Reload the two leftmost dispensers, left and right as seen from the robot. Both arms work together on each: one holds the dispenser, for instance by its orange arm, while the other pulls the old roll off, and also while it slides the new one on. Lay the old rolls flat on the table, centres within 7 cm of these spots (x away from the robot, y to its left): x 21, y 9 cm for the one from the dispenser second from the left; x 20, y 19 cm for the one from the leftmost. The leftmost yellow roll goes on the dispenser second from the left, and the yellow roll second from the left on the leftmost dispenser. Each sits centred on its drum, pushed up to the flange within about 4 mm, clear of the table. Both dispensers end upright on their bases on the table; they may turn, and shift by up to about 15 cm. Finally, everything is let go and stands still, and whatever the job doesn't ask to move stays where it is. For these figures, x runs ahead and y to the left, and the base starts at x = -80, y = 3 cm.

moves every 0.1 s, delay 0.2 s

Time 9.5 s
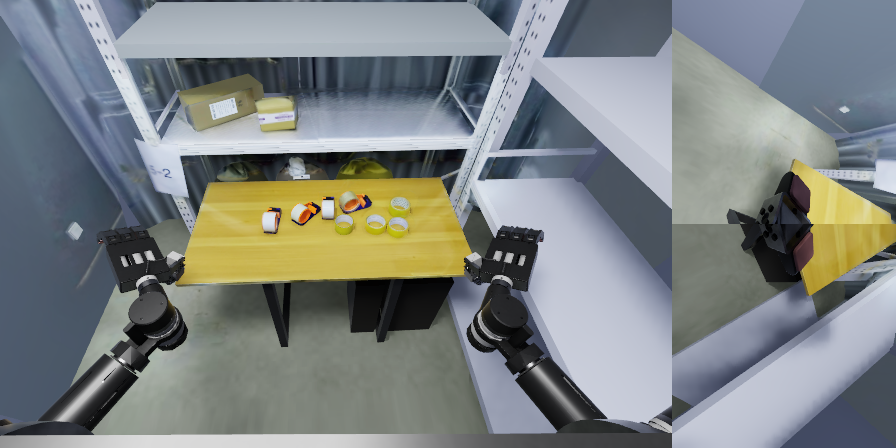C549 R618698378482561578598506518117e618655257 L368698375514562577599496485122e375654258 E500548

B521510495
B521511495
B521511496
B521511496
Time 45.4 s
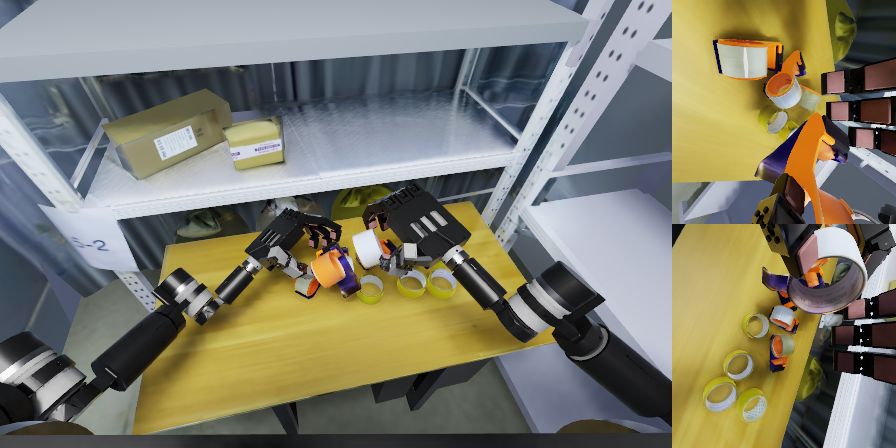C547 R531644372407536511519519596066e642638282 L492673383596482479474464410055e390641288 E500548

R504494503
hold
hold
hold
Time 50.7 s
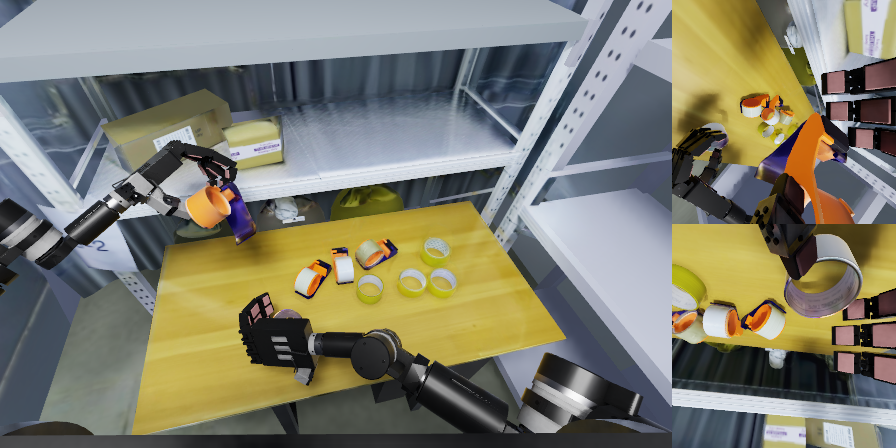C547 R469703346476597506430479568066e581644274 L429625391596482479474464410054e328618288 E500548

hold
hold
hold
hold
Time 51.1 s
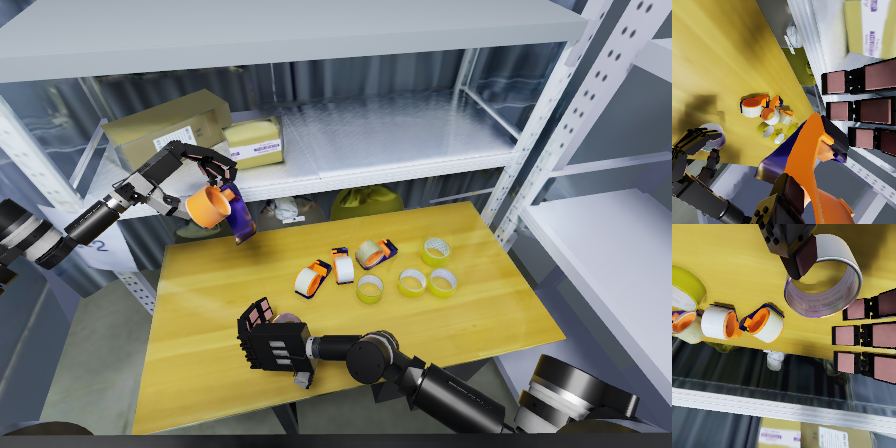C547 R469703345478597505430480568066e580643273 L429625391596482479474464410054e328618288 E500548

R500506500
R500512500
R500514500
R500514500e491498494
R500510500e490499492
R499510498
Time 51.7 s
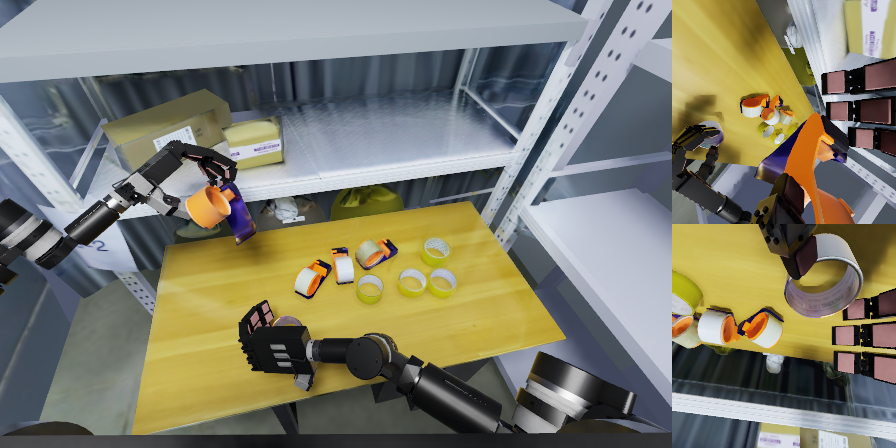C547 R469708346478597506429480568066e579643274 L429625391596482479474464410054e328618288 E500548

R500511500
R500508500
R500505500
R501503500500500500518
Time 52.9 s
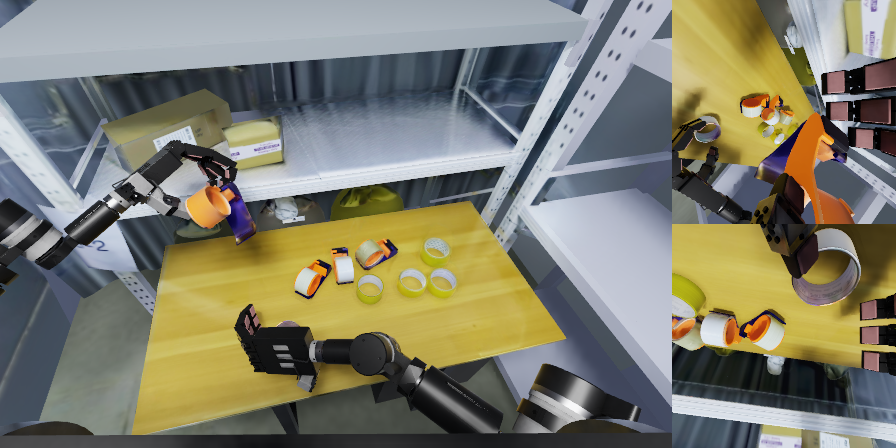C547 R471706345478597505429480568095e578644270 L429625391596482479474464410054e328618288 E500548

R500459501
R500477501
R500494501e504501504
Re505501504
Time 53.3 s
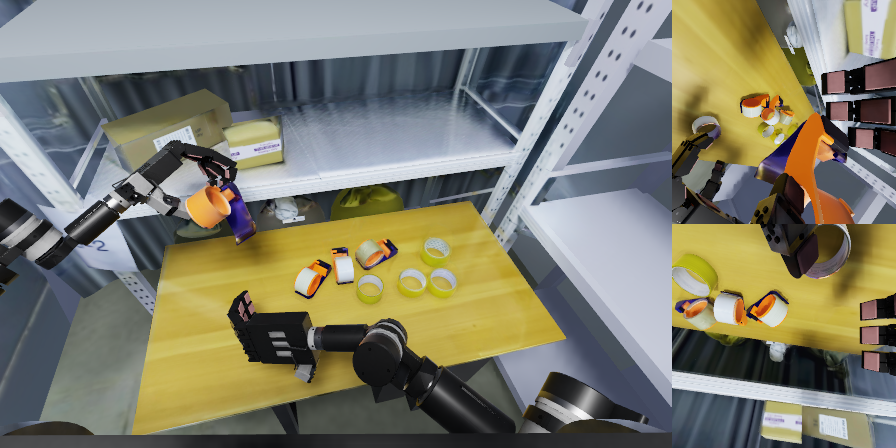C547 R471689345478597505429480568095e579645268 L429625391596482479474464410054e328618288 E500548

hold
hold
hold
R504499505500502501500e502501499
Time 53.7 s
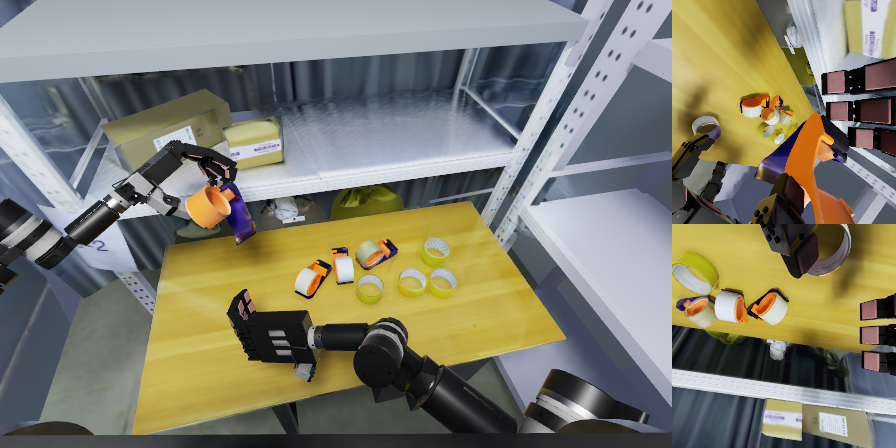C547 R471688345478597506429480568095e581645268 L429625391596482479474464410054e328618288 E500548

R516498517500507503500e504503495
R535498533499513504500e507505489
R555501546499519505500e509507484
R576506554499524505500e511508481
R596513554499527504500e513508479
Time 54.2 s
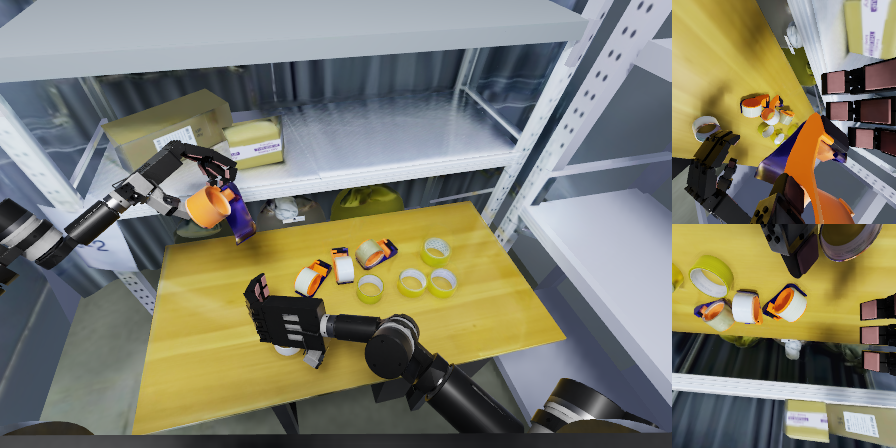C547 R485687358473596510445476580095e583647264 L429625391596482479474464410054e328618288 E500548

R612518548499529502500e515508478
R621522538499529500500e515507478
R621523526500526498500e514505480
R609522514499522497500e513504483
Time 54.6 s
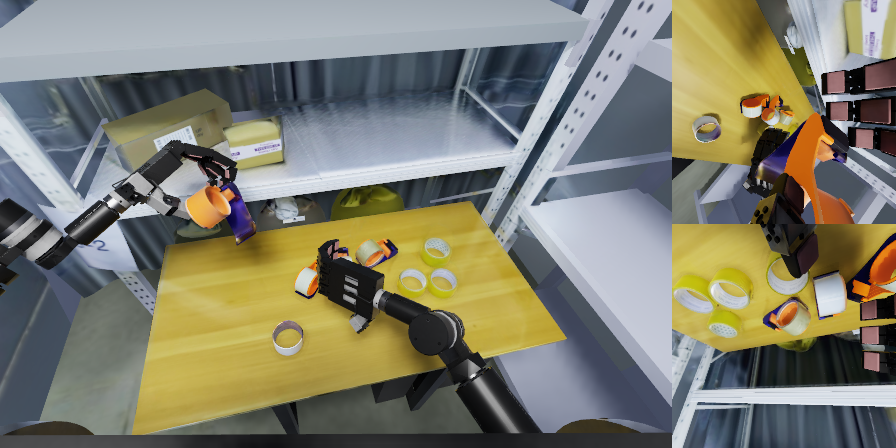C547 R525693377475595519478475594095e588650257 L429625391596482479474464410054e328618288 E500548

R587517506499517497500e511503487
R553509501500510498500e507502492
R520503500500504500500e502501496
R502500500
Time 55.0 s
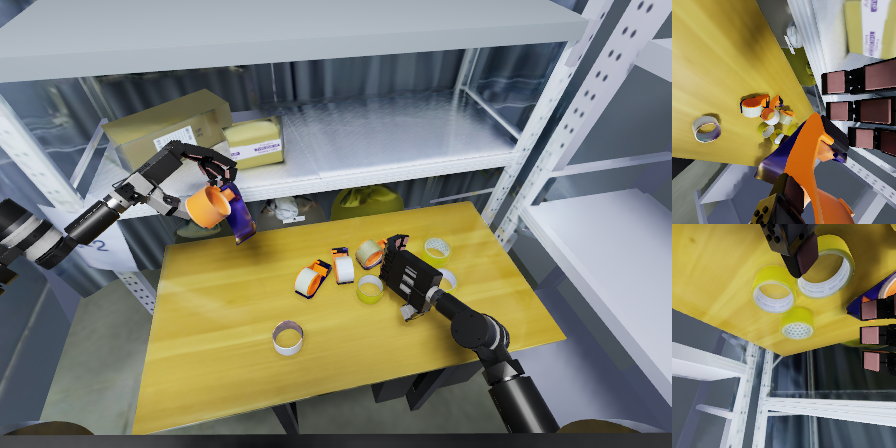C547 R566700383485596524505476597095e592651250 L429625391596482479474464410054e328618288 E500548

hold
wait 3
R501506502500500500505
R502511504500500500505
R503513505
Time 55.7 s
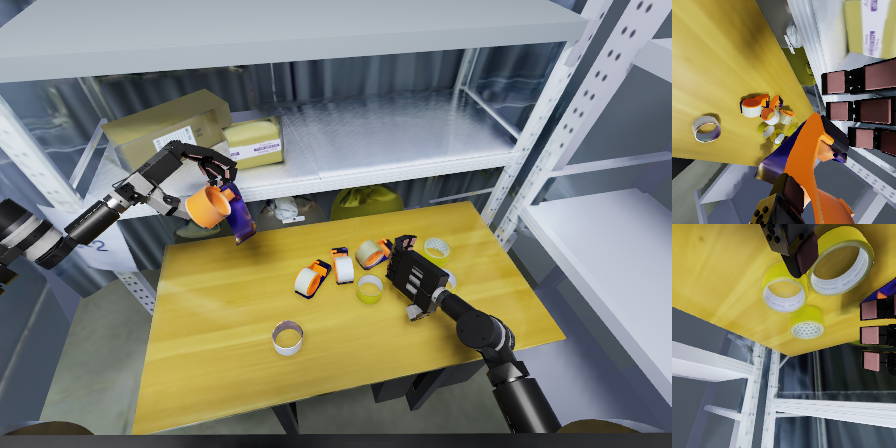C547 R569702383486596525508476597098e593651250 L429625391596482479474464410054e328618288 E500548

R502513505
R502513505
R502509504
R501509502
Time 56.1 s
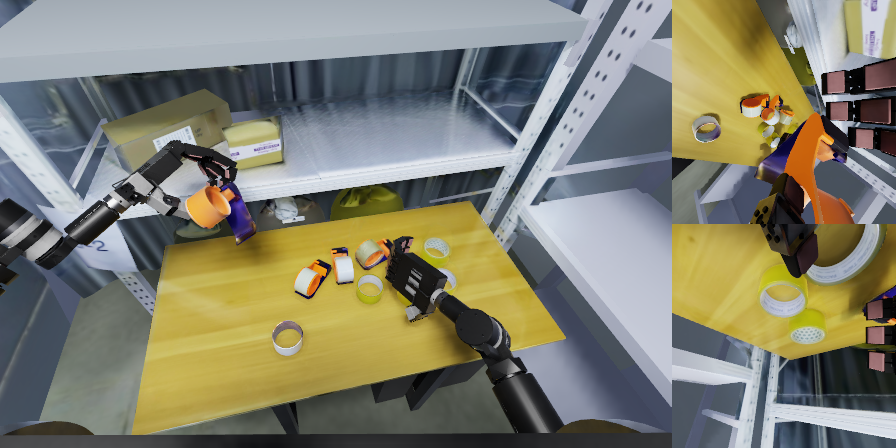C547 R570707385486596525508476597099e597651253 L429625391596482479474464410054e328618288 E500548

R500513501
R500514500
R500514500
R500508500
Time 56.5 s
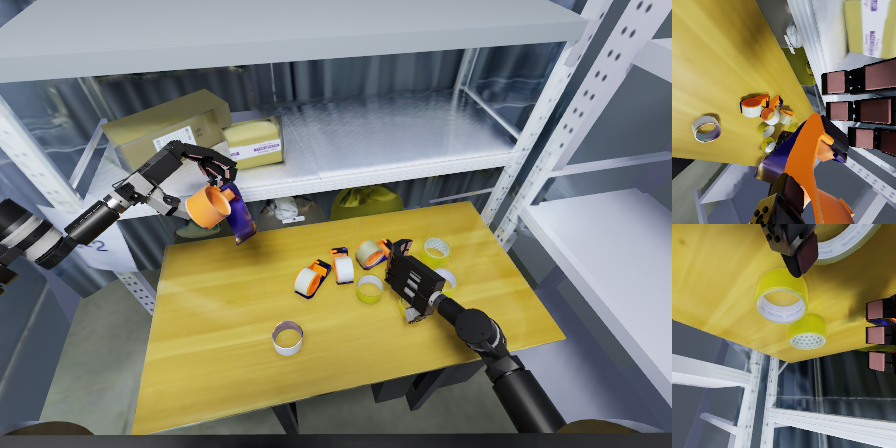C547 R570711386486596525508476597099e599652255 L429625391596482479474464410054e328618288 E500548

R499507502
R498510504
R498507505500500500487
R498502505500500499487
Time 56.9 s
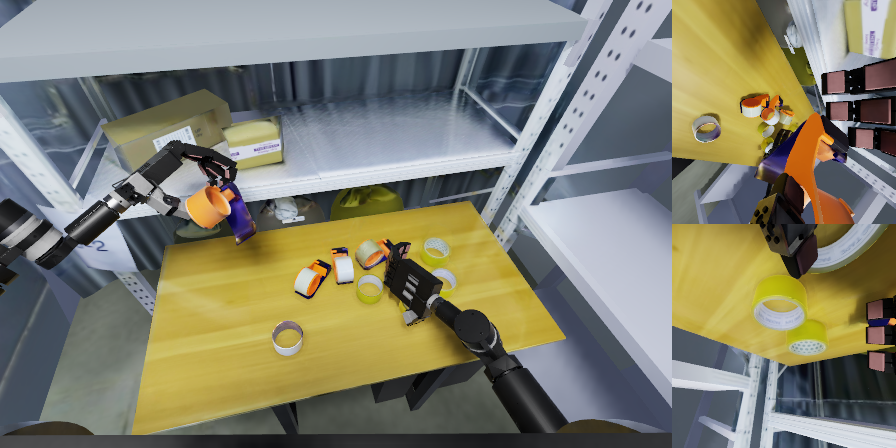C547 R569715386486596525508476597099e601652257 L429625391596482479474464410054e328618288 E500548

R498500503500500499490
R500500500500500500500 B500500500
R500500500500500500514
R500501500500500500511
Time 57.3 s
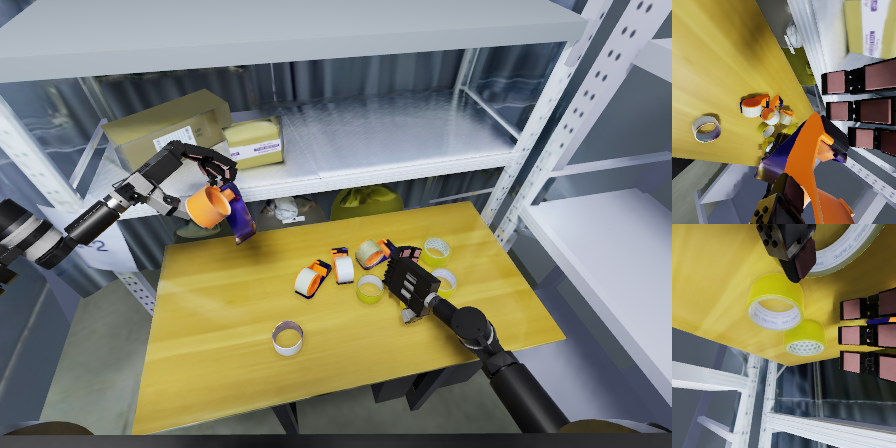C547 R569716388486596525508476597074e602651259 L429625391596482479474464410054e328618288 E500548

hold
R500499500
hold
hold
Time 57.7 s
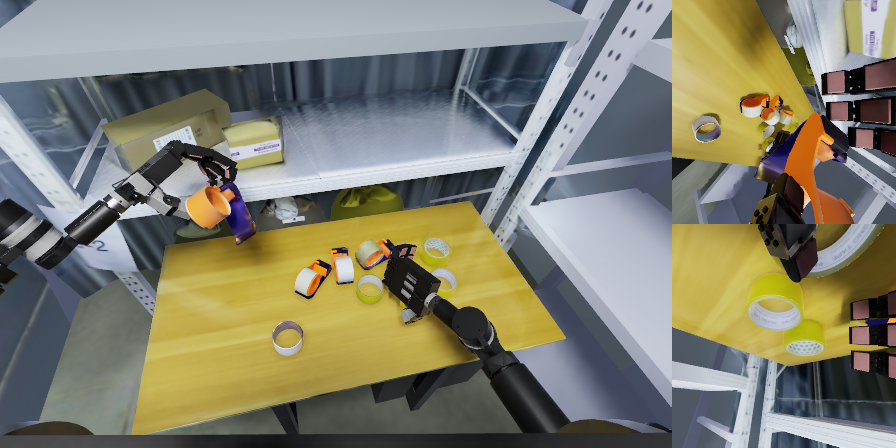C547 R569716388486596525508476597086e602651259 L429625391596482479474464410054e328618288 E500548

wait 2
R500490500500500500506
R500480500500500500506
R500473497500500500509
R499471494500500500508
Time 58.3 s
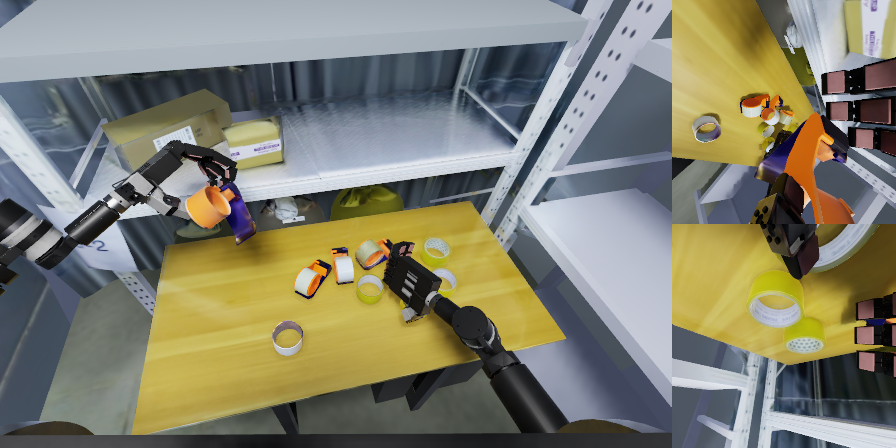C547 R569713388486596525507476597091e600651258 L429625391596482479474464410054e328618288 E500548

R499482491
R499492488
R500496486
R500496486
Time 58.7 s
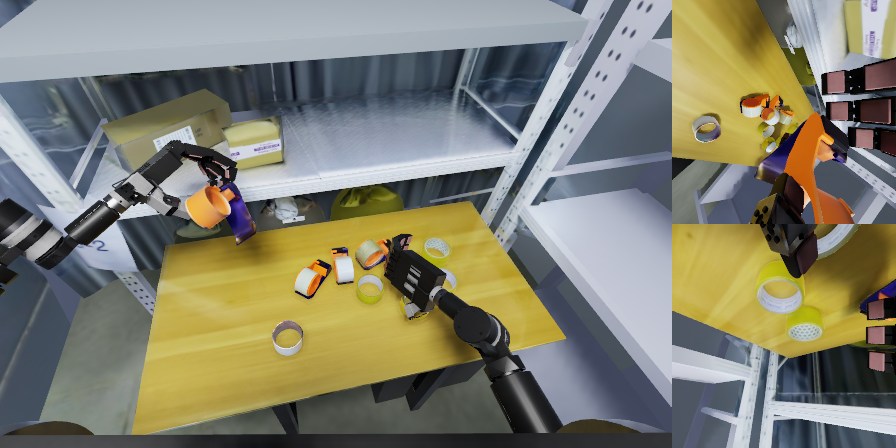C547 R568704385486596525507476597099e594651252 L429625391596482479474464410054e328618288 E500548

R499496487
R499496487
R500496488
R500498493
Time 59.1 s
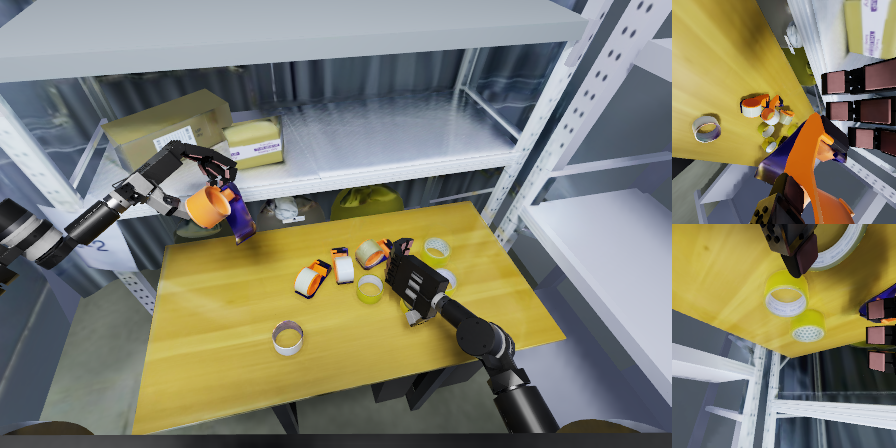C547 R568702379486596525507476597099e593652246 L429625391596482479474464410054e328618288 E500548

R500499493
R500499491
R499500491
R499500492
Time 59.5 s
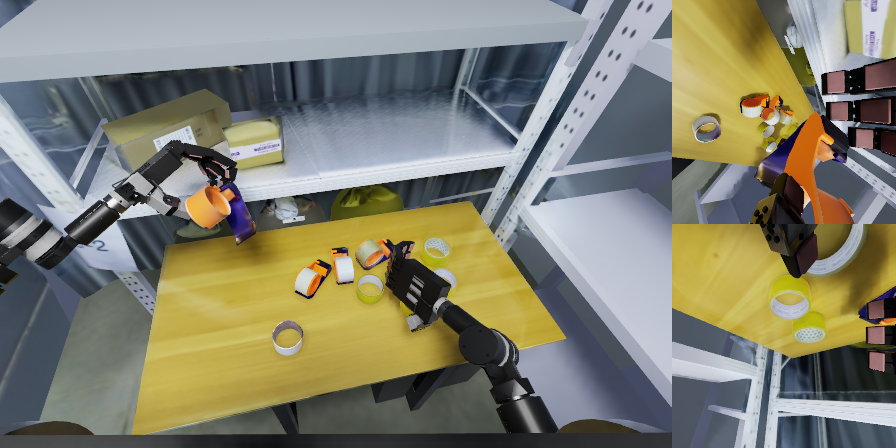C547 R568701375486596525507476597099e592652242 L429625391596482479474464410054e328618288 E500548

R500500492
R500500493
R500500494
R500500495
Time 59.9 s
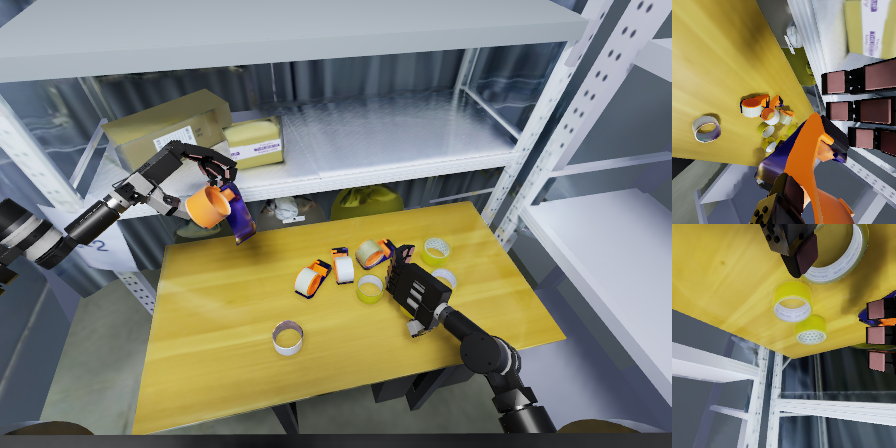C547 R568701372486596525507476597099e592652238 L429625391596482479474464410054e328618288 E500548

R499500495
R499499495
R500499496
R500500497
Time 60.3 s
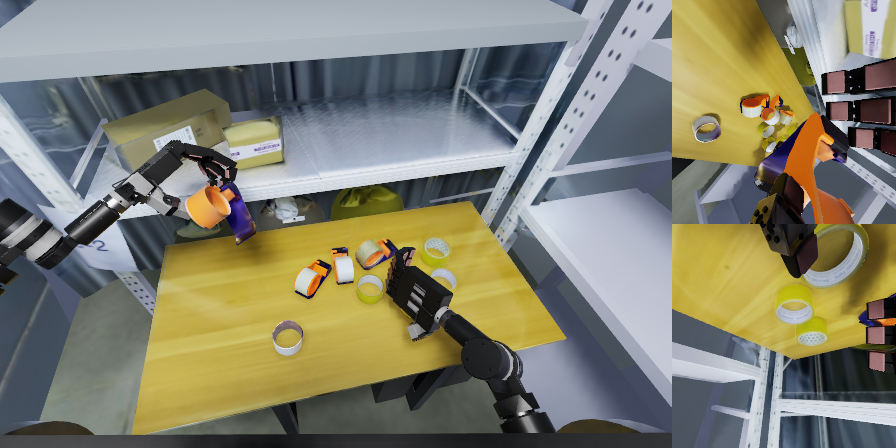C547 R568701370486596525507476597099e592652236 L429625391596482479474464410054e328618288 E500548

R500500497
R500500497
R500500497
R500500497
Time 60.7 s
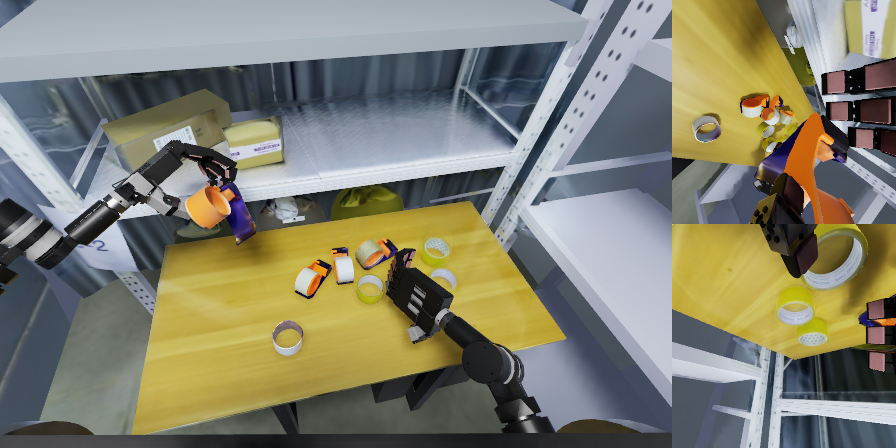C547 R567701368486596525507476597099e591651235 L429625391596482479474464410054e328618288 E500548

R500500498
R500500498
R500500498
R500500498
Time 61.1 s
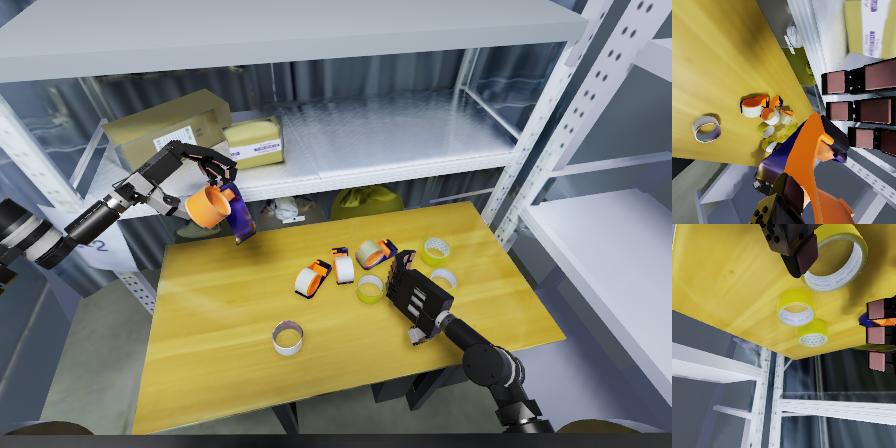C547 R567701367486596525507476597099e591651234 L429625391596482479474464410054e328618288 E500548

R500499498
R500499497
R500500497
R500500498
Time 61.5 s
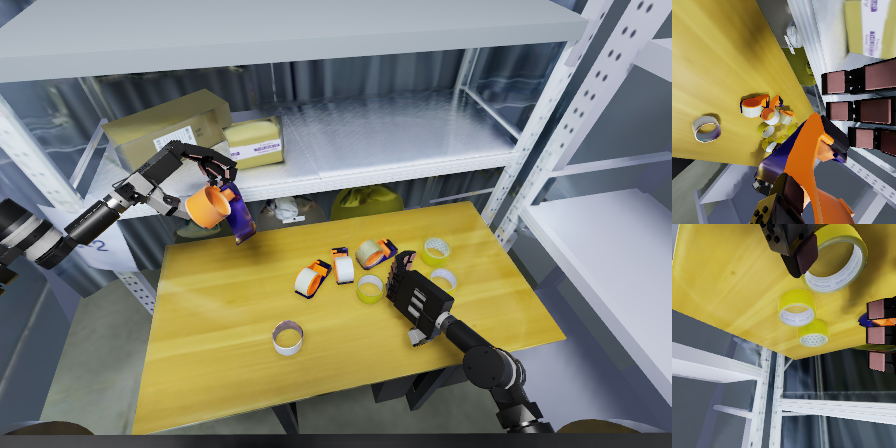C547 R567700366486596525507476597099e591651233 L429625391596482479474464410054e328618288 E500548

hold
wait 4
R502505501500497499500
R505510503500494499500
R508512505500493500500
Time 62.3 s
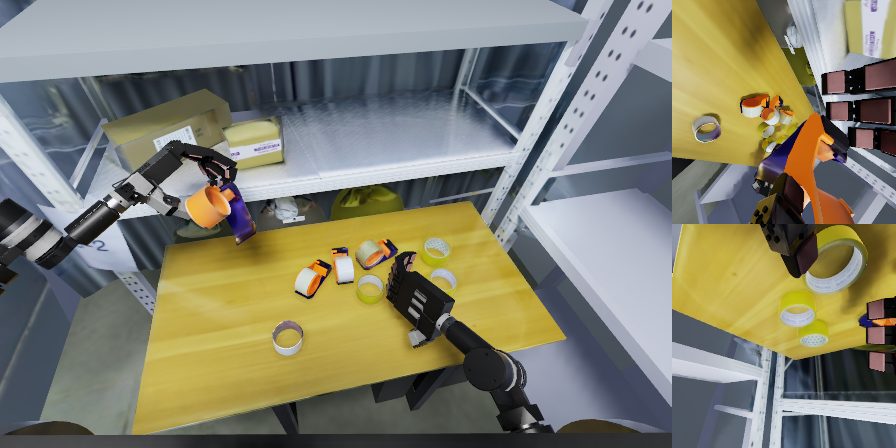C547 R567701366486596525506476597099e593651233 L429625391596482479474464410054e328618288 E500548

R506507504500496500500
R506507503500495499500
R505511504500493500500
R508512505500493500500
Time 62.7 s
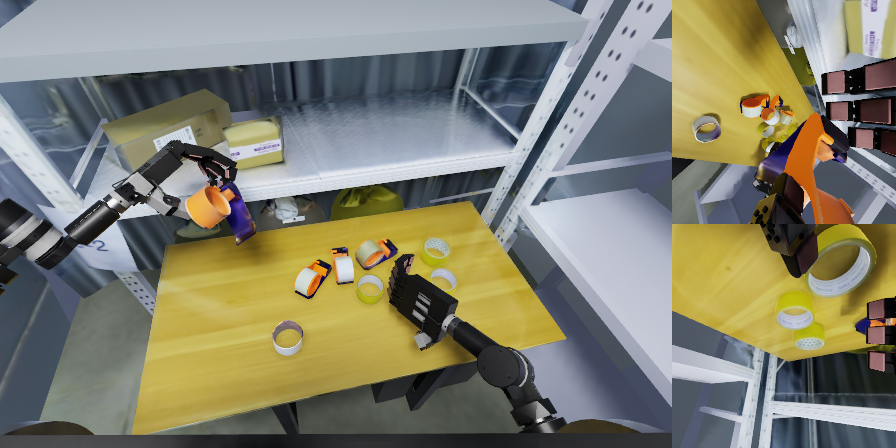C547 R569704367484596523498476597099e604653236 L429625391596482479474464410054e328618288 E500548

R505507503500496499500
R503508501
R500512501
R500514501
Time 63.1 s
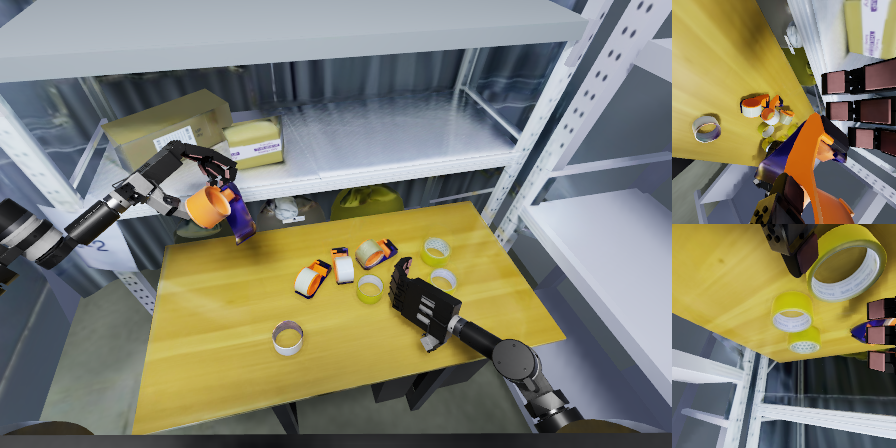C547 R571708368483596522491476597099e614654241 L429625391596482479474464410054e328618288 E500548

R500514500
R500508500
R499507502
R498510503
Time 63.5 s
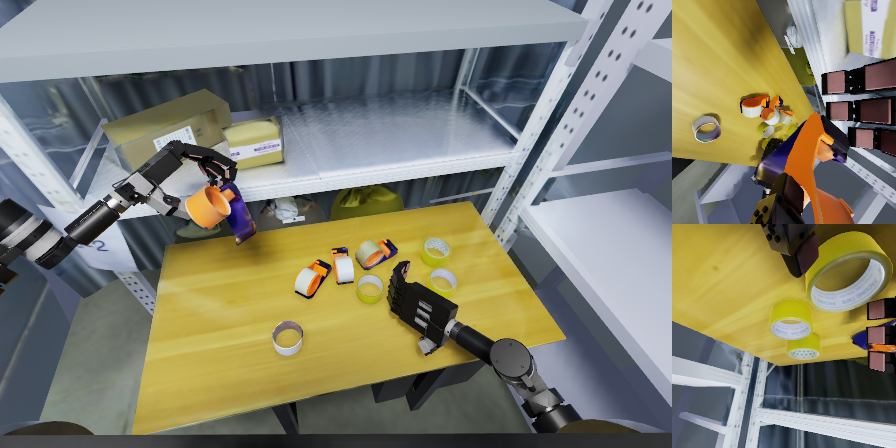C547 R571714369483596522491476597099e615654243 L429625391596482479474464410054e328618288 E500548

R497507504500500500487
R496502504500500500487
R497500503500500501489
R498500502500500500488
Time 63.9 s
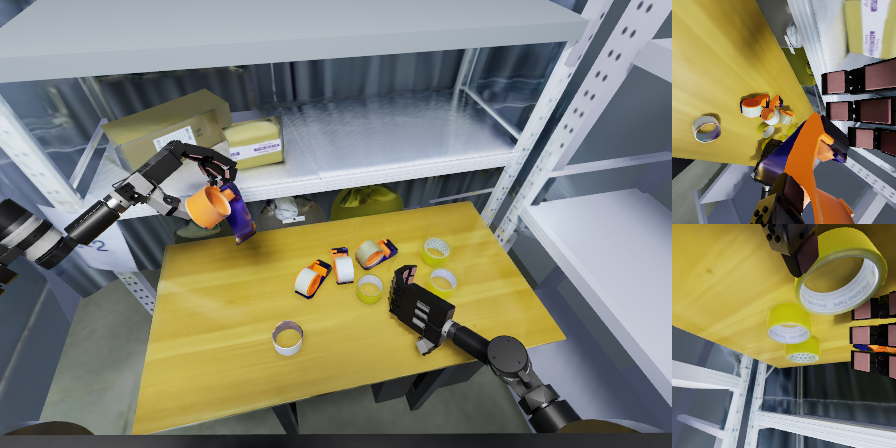C547 R570716370483596522491476597086e616654245 L429625391596482479474464410054e328618288 E500548

R500500501500500500490
R500500501500500500488
hold
hold
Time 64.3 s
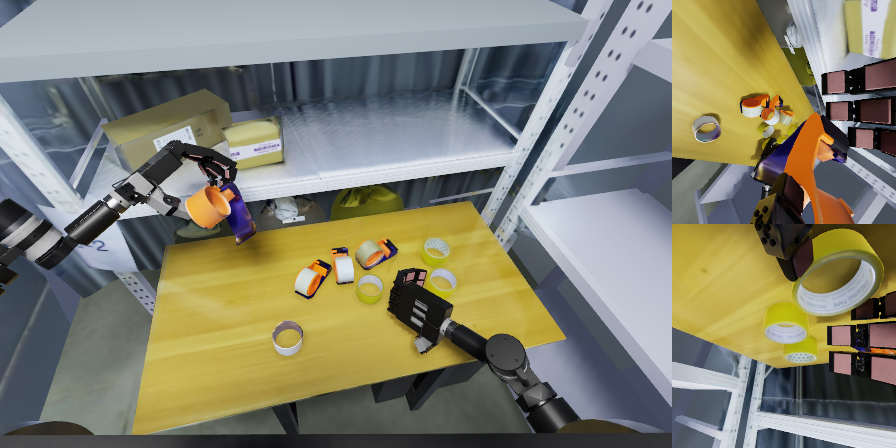C547 R569716371482596522491476597063e615654246 L429625391596482479474464410054e328618288 E500548

hold
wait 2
R500494500
R500488500
R500473500
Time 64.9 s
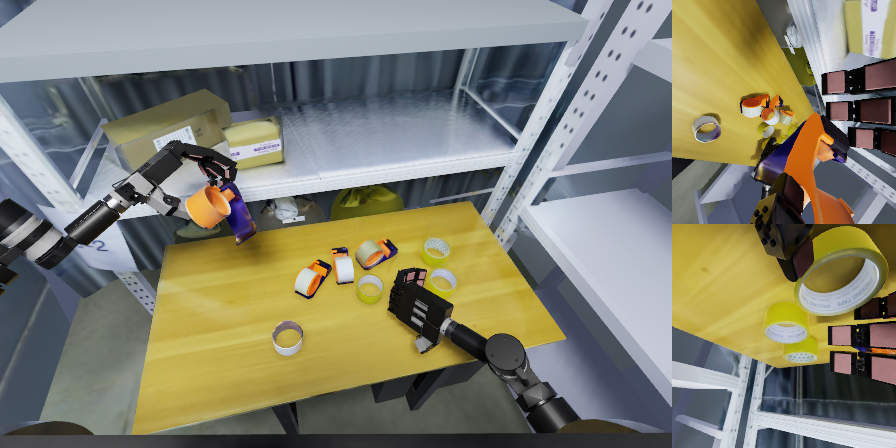C547 R569716371483596522491476597063e615654245 L429625391596482479474464410054e328618288 E500548

R500460500
R500452500
R500449500
R500470501
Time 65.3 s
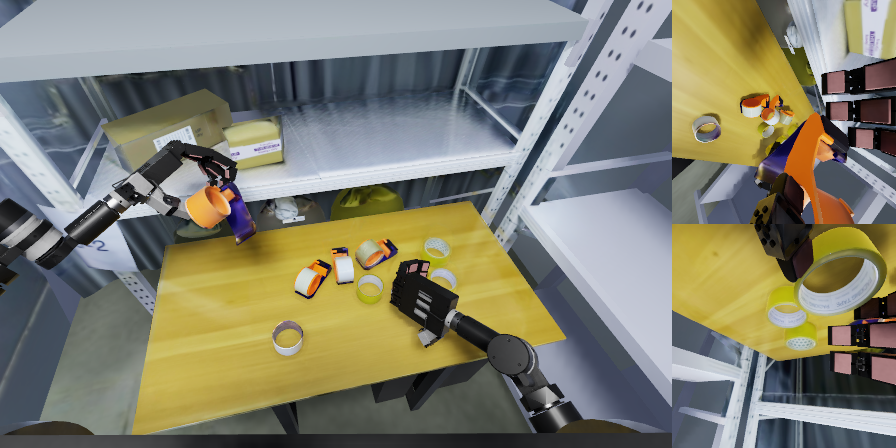C547 R569703371482596521491477597063e611654242 L429625391596482479474464410054e328618288 E500548

R500492501
hold
hold
R487494500499501506500e493500501
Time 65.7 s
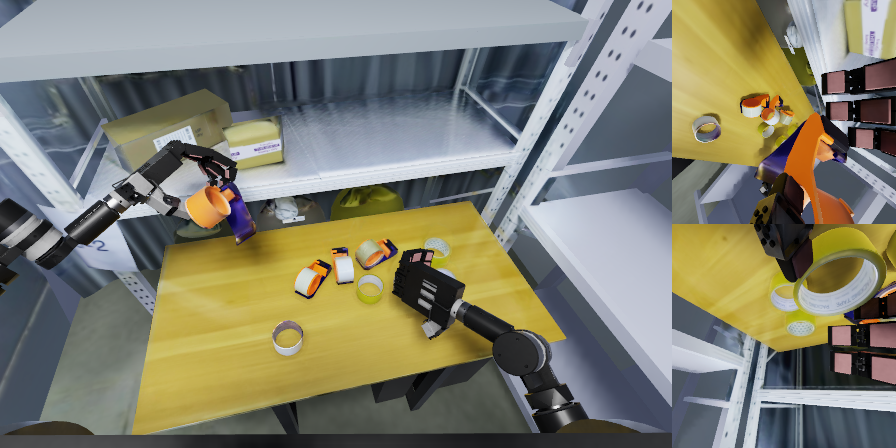C547 R569693371483596522491476597063e606653241 L429625391596482479474464410054e328618288 E500548

R452478500495503522500e472498503
R415454498491505538500e449494504
R397431496489505548500e435488503
R400418495489503550500e433483502
R420421494490501543500e444481501
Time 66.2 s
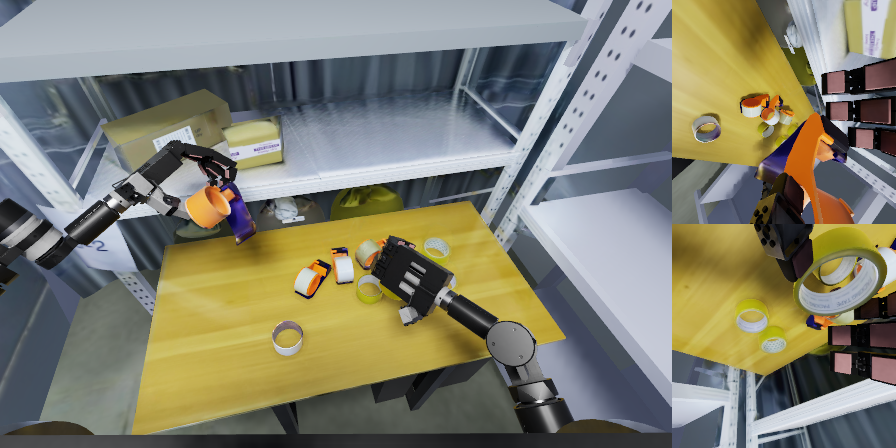C547 R543679370446583515504485599063e593652242 L429625391596482479474464410054e328618288 E500548

R452446495493500527500e465486500
R483478499498500510500e486494500
R497496500
hold
